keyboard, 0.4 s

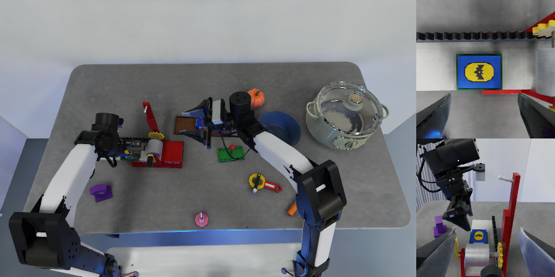R -71 672 410, -99 14 4, 4 -1 100, 61. L -282 793 372, 0 94 34, 100 1 -3, 66. Camera 914, 0 88 47, 100 0 0

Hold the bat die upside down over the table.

L> a3 f10 w11 k3
